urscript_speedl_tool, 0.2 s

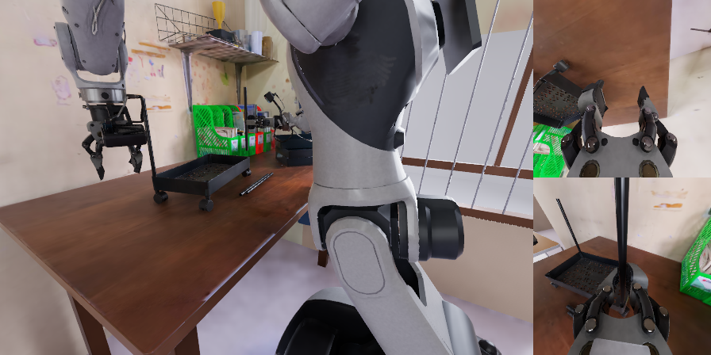R -81 73 977, -100 0 -6, -6 0 100, 11. L -334 146 485, 0 100 0, -79 0 -62, 56. Camera 317, 0 31 95, 100 0 0

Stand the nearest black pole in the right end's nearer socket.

speedl(in_tool([0.001, -0.003, -0.001, 0.00, 0.00, 0.00]), a=5) # right
rq_move(255) # right
speedl(in_tool([0.000, 0.000, 0.000, 0.00, 0.00, 0.00]), a=5) # left
rq_move(137) # left
